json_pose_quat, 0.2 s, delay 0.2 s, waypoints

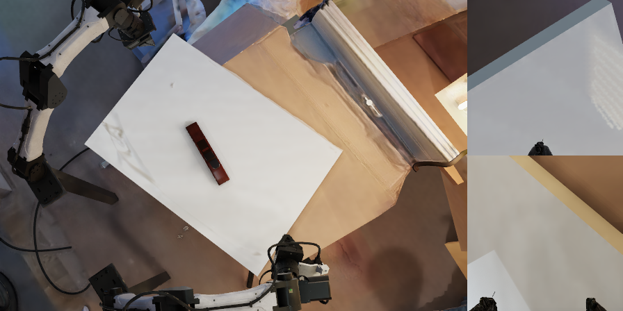R 477 -362 101, 41 50 -76, -56 -52 -65, 41. L 499 329 100, 27 -22 -94, 94 -15 30, 0. Camera 368 -275 1406, 10 14 -98, 82 -57 0
{"right": {"position": [0.477, -0.362, 0.101], "rotation": [0.331, -0.866, 0.360, -0.101], "gripper": 0.041}, "left": {"position": [0.499, 0.329, 0.100], "rotation": [0.172, 0.757, 0.630, 0.032], "gripper": 0.000}}

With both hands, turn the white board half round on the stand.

{"right": {"position": [0.397, -0.352, 0.107], "rotation": [0.331, -0.803, 0.495, 0.006]}, "left": {"position": [0.584, 0.328, 0.092], "rotation": [0.224, 0.667, 0.701, 0.116]}}
